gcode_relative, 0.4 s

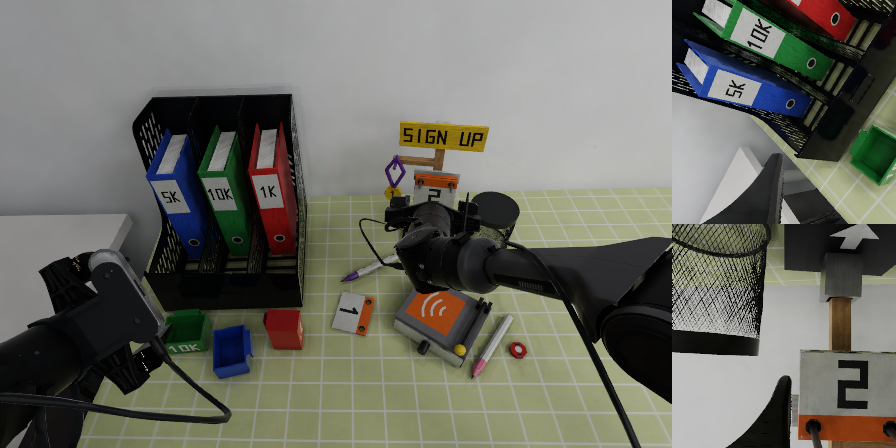R 488 -122 114, 86 -25 -45, 24 97 -7, 83. L 251 270 216, 79 -5 -61, -56 -47 -68, 86. Camera 23 24 591, 67 4 -74, 0 -100 -5

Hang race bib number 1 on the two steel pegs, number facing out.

T1 G91 G1 X-51.3 Y-66.5 Z34.3 A14.7 B3.1 C-13.5 S82.2
T2 G91 G1 X61.4 Y-77.7 Z-22.1 A5.5 B18.3 C-12.2 S85.9
